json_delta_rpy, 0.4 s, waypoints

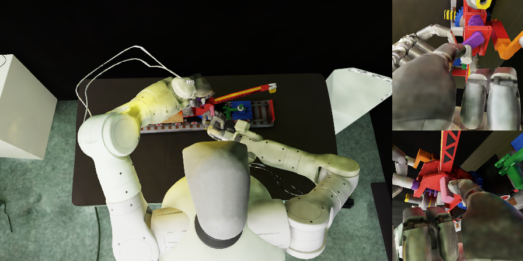R 466 -29 161, 98 13 -16, 10 -98 -17, 13, tips -29 -86 195, -26 -104 195, -15 -76 99, 4 -80 92, 22 -87 79. L 489 8 223, 0 0 -100, 72 -69 0, 15, tips -31 92 191, -30 114 191, -12 79 97, 5 80 91, 24 86 80. Camera 3 52 1301, 32 -1 -95, -7 -100 -1

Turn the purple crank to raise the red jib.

{"right": {"position": {"x": 0.0, "y": -0.1, "z": 0.1}, "grip": 0.02, "thumb": {"thumb_x": -0.3, "thumb_y": 0.8, "thumb_z": 0.5}, "index": {"index_x": 0.0, "index_y": 0.1, "index_z": -0.1}, "middle": {"middle_x": 0.1, "middle_y": 0.1, "middle_z": 0.1}, "ring": {"ring_x": 0.0, "ring_y": 0.1, "ring_z": 0.1}}, "left": {"position": {"x": 5.3, "y": -2.7, "z": 0.0}, "rotation": {"roll": 0.0, "pitch": -0.1, "yaw": 0.2}, "grip": 0.01, "thumb": {"thumb_x": -0.1, "thumb_y": -0.3, "thumb_z": 0.1}, "index": {"index_x": 0.0, "index_y": -0.1, "index_z": 0.0}, "middle": {"middle_x": 0.1, "middle_y": -0.1, "middle_z": 0.1}}}
